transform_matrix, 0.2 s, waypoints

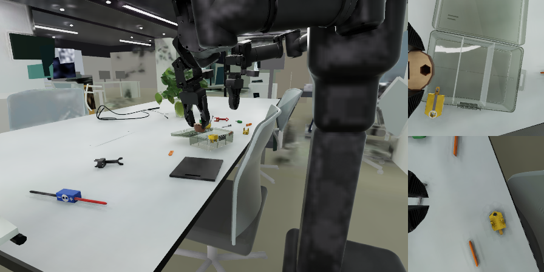R 401 -304 117, 0 0 -100, 34 94 0, 9. L 436 65 98, -5 -26 -97, -98 21 0, 48. Camera 89 833 297, 38 -89 -28, -92 -39 -1
right matrix: -0.941 0.339 0.003 0.401 0.339 0.941 0.002 -0.304 -0.002 0.003 -1.000 0.117; gripper: 0.009
left matrix: -0.201 -0.978 -0.055 0.436 -0.944 0.208 -0.256 0.065 0.262 0.000 -0.965 0.098; gripper: 0.048

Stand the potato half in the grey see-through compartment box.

right matrix: -0.938 0.347 0.008 0.400 0.347 0.938 0.000 -0.337 -0.007 0.003 -1.000 0.123; gripper: 0.010
left matrix: -0.241 -0.968 -0.064 0.426 -0.935 0.249 -0.252 0.030 0.260 -0.001 -0.966 0.100; gripper: 0.036
